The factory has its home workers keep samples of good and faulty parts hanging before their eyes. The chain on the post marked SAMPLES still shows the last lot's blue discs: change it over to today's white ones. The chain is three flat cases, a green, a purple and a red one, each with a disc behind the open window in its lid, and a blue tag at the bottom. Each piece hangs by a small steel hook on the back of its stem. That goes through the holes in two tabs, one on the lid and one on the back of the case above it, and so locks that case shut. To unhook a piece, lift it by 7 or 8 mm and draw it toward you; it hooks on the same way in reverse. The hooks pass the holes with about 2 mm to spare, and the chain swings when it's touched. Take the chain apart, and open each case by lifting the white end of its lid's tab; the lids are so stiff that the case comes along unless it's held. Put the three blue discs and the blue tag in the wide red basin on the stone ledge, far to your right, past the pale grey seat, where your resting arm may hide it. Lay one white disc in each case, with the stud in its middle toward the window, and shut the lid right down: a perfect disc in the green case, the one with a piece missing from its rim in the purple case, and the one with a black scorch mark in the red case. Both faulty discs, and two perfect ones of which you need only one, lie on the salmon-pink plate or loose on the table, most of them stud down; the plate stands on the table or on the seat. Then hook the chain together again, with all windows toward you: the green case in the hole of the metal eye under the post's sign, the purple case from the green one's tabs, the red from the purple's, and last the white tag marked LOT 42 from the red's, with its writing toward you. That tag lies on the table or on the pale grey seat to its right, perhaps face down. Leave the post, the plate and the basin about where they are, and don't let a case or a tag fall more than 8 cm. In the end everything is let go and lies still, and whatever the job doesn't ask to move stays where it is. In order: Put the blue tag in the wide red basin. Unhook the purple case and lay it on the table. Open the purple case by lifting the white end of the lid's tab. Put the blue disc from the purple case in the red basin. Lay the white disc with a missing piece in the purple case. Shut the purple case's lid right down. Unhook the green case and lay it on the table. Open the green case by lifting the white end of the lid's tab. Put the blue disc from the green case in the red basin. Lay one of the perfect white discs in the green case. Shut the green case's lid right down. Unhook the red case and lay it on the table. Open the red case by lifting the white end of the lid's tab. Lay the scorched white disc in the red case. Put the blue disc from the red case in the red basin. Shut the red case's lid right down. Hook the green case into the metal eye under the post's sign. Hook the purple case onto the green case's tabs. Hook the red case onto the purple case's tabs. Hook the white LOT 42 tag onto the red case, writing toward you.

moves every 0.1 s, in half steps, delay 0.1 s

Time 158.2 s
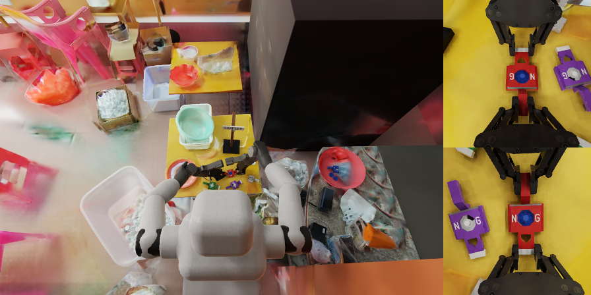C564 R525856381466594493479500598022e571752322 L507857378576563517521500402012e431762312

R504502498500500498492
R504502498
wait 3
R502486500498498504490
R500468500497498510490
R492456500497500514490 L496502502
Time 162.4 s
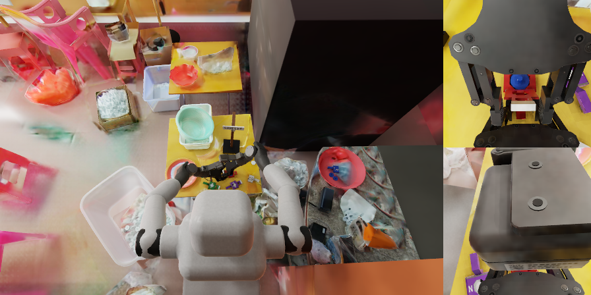C564 R500844375435575485478500598038e570754321 L508857377576563515520500402029e432762312

L492500504
L490502505
L490502505
R518496505 L476488501
R537492508 L460476498
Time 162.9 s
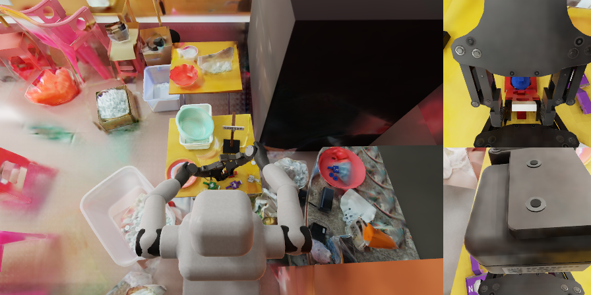C564 R501843375435575485478501598038e569753322 L508856377576563515520500402029e430761312

R551500513505502484500 L438464503498498508508
R547506511508502469500 L430456508497498512508
R537506508510498459500 L411444521497500522505
R537510508511496451500 L393440526494500532500
R531508508512496457500 L386436532494498536500
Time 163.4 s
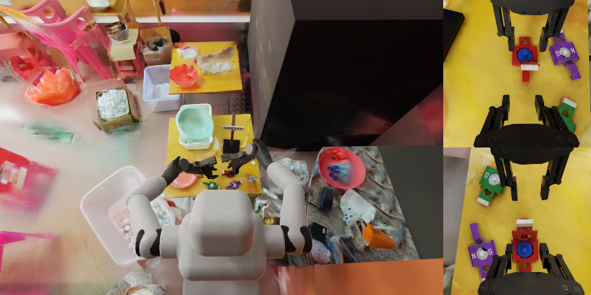C564 R513845378456589490480501598038e576751322 L491847377567573513521498402037e413754311

R524506505508498467500 L384440533494498536500
R516506501505498478500 L378462533492494538500e468458506
R508504502503498486500 L372480537492490540500e482468507
R504502500502500494500 L380500535494486534500
L380512535494484534500
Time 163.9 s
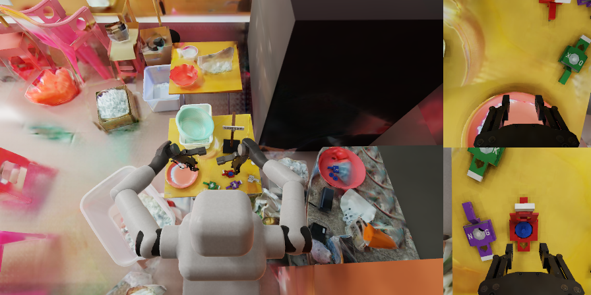C564 R518846379478597495479501598038e574748325 L459838385536593508526498404037e404742314

L397520524494486530500
L421514522495490524500
L445512515497492516500
L461510512499494512500
L474514507500496506500
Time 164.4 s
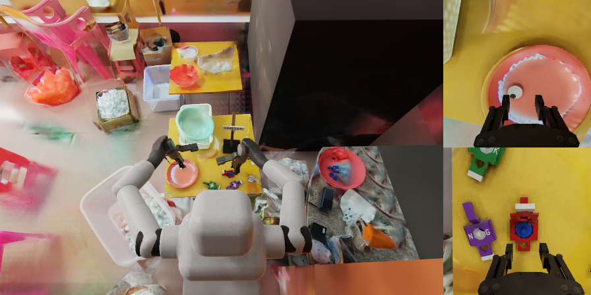C564 R518846379478597495479500598038e575748325 L442842388518598506534499406037e407740317

L482516505
L486522503
L490526501
L492518500
L492506500
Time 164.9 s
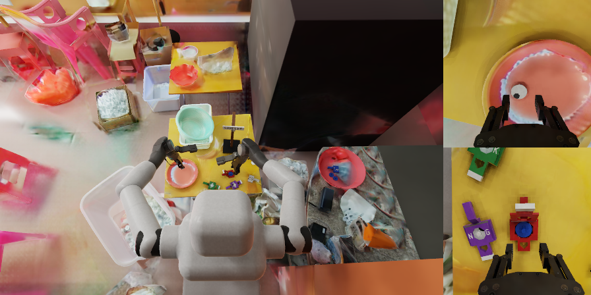C564 R518846379478597495479500598038e575748325 L440846389517598506535500406037e409741318

L492500502
L492500502
L492500502
L492500502
L494500502
L494500502
L496500500
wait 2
